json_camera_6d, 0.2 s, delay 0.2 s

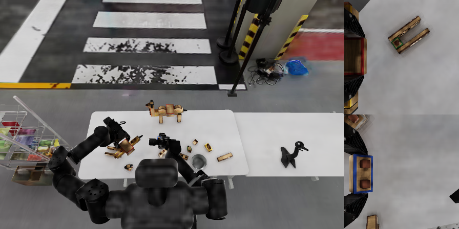R -96 206 1450, -32 6 95, 7 -99 9, 63. L -346 206 1307, -2 53 85, 71 -59 38, 63. Camera 1429, 2 -53 -85
{"right": {"position": [-0.096, 0.206, 1.450], "rotation": [-0.945, -0.090, -0.314, 0.065, -0.994, 0.089], "gripper": 0.063}, "left": {"position": [-0.346, 0.206, 1.307], "rotation": [-0.703, -0.610, 0.366, 0.711, -0.589, 0.384], "gripper": 0.063}}

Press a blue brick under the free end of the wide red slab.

{"right": {"position": [-0.164, 0.246, 1.438], "rotation": [-0.704, -0.609, -0.365, 0.533, -0.793, 0.294], "gripper": 0.049}, "left": {"position": [-0.346, 0.207, 1.307], "rotation": [-0.705, -0.608, 0.365, 0.709, -0.591, 0.384], "gripper": 0.048}}
